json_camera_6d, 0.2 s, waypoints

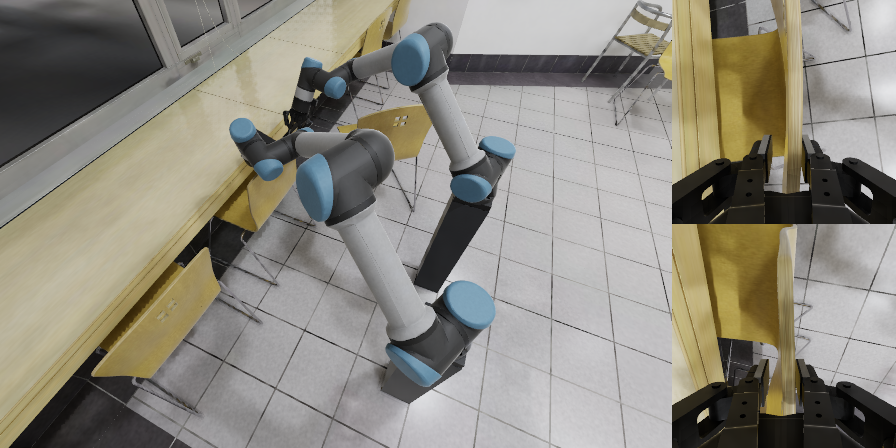R -185 -389 1312, -33 79 52, 92 39 0, 23. L -289 -205 1172, -4 26 97, 85 52 -11, 23. Camera 887, 0 -60 -80
{"right": {"position": [-0.185, -0.389, 1.312], "rotation": [0.203, -0.479, 0.854, 0.922, 0.388, -0.002], "gripper": 0.023}, "left": {"position": [-0.289, -0.205, 1.172], "rotation": [0.531, -0.813, 0.238, 0.847, 0.522, -0.106], "gripper": 0.023}}

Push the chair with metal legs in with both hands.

{"right": {"position": [-0.188, -0.391, 1.314], "rotation": [0.204, -0.484, 0.851, 0.922, 0.387, -0.001], "gripper": 0.023}, "left": {"position": [-0.292, -0.206, 1.173], "rotation": [0.529, -0.814, 0.238, 0.847, 0.521, -0.100], "gripper": 0.023}}
